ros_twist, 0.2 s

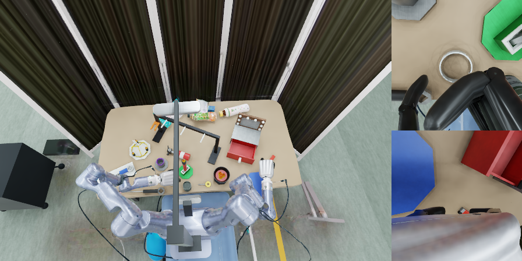R 301 -470 83, 42 -19 -89, 91 8 41, 37, tips -11 91 131, -25 117 152, -27 73 96, -43 81 86, -57 79 69. L 261 102 59, 0 0 -100, -1 -100 0, 75, tips 27 71 139, 43 134 148, 37 72 85, 53 78 76, 67 77 62. Camera -114 -38 1331, 48 -2 -88, -6 -100 -1

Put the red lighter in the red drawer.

right_twist: {linear: {x: 0.013, y: -0.035, z: -0.038}, angular: {x: -0.43, y: 0.29, z: 0.49}}
right_gripper: {position: 0.044}
right_thumb: {thumb_x: 0.000, thumb_y: 0.000, thumb_z: 0.000}
right_index: {index_x: 0.000, index_y: 0.000, index_z: 0.000}
right_middle: {middle_x: 0.000, middle_y: 0.000, middle_z: 0.000}
right_ring: {ring_x: 0.000, ring_y: 0.000, ring_z: 0.000}
right_little: {little_x: 0.000, little_y: 0.000, little_z: 0.000}
left_twist: {linear: {x: 0.000, y: 0.000, z: 0.000}, angular: {x: 0.00, y: 0.00, z: 0.00}}
left_gripper: {position: 0.074}
left_thumb: {thumb_x: 0.000, thumb_y: 0.000, thumb_z: 0.000}
left_index: {index_x: 0.000, index_y: 0.000, index_z: 0.000}
left_middle: {middle_x: 0.000, middle_y: 0.000, middle_z: 0.000}
left_ring: {ring_x: 0.000, ring_y: 0.000, ring_z: 0.000}
left_little: {little_x: 0.000, little_y: 0.000, little_z: 0.000}
